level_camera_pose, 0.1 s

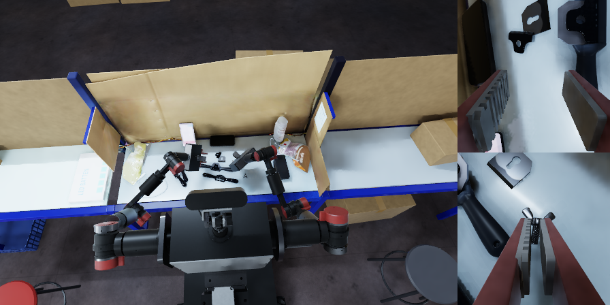R 10 1266 677, -35 86 37, 72 -1 69, 6. L -164 1247 694, 46 79 41, -14 52 -84, 38. Camera 1321, -2 86 50, 100 2 0
R503817419465586537572499569006 L459812424546579541486552416038

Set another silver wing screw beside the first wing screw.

R511818412465586537572500569000 L459812424546579541486552416037
